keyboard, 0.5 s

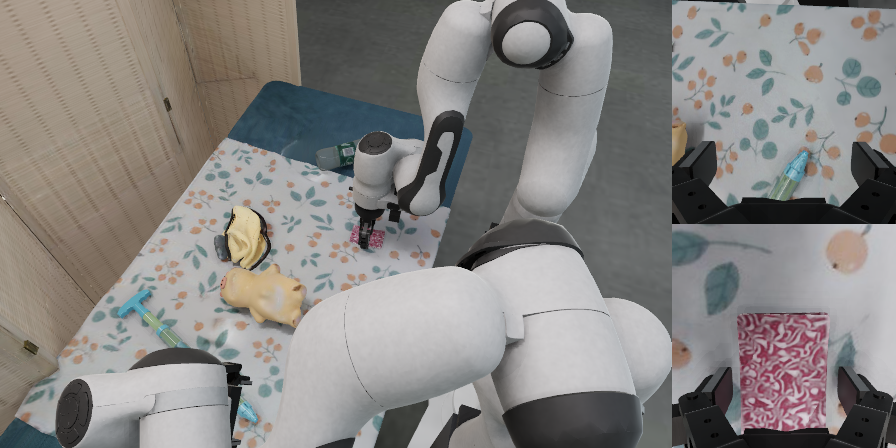R 83 1049 745, 0 100 -1, -24 -1 -97, 67. L -157 828 230, 37 89 25, -15 33 -93, 85. Camera 1068, 0 80 60, 100 0 0

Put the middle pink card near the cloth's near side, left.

R> w1 x18
